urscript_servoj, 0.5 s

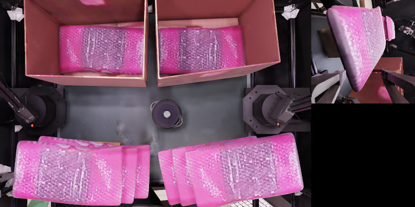R joints 149 -13 33 -41 122 59, -155 -504 270, -10 90 -43, 17 44 88, 54. L joints -135 -25 39 52 113 -70, -183 435 284, -11 -90 -42, 54 -41 74, 54. Camera 8 -2 921, 2 0 -100, -1 -100 0
servoj([2.5989, -0.2311, 0.5793, -0.7124, 2.1294, 1.0336]) # right
rq_move(0) # right
servoj([-2.3534, -0.4412, 0.6786, 0.9004, 1.9745, -1.2159]) # left
rq_move(0) # left

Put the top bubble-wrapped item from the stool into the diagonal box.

servoj([2.6648, -0.0458, 0.6944, -0.7441, 2.1025, 1.0762]) # right
servoj([-2.5580, -0.2213, 0.6296, 0.8338, 2.0760, -1.2139]) # left
